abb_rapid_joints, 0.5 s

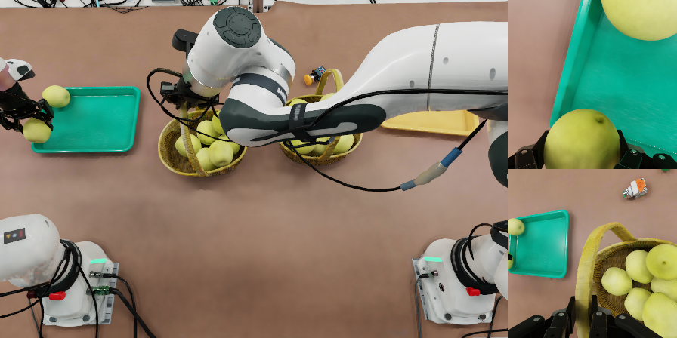R joints 41 31 26 -89 -17 145 72, 363 199 278, 19 44 -88, 5 -90 -44, 20. L joints 18 14 3 -132 5 130 -3, 406 702 69, -30 -4 -95, 33 -94 -7, 71. Camera -53 20 938, 35 1 -94, -1 -100 -1
T_ROB_R: MoveAbsJ [40.7,30.9,26.3,-88.6,-17.2,144.6,71.9], vmax, fine, tool0;
T_ROB_R: g_MoveTo 20.4;
T_ROB_L: MoveAbsJ [17.6,13.8,3.2,-132.0,5.2,129.7,-3.5], vmax, fine, tool0;
T_ROB_L: g_MoveTo 71.1;

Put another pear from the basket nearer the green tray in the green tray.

T_ROB_R: MoveAbsJ [40.7,31.0,26.4,-89.0,-17.2,144.2,71.5], vmax, fine, tool0;
T_ROB_R: g_MoveTo 0.0;
T_ROB_L: MoveAbsJ [15.7,19.8,4.1,-129.7,7.5,130.3,-6.5], vmax, fine, tool0;
T_ROB_L: g_MoveTo 30.9;
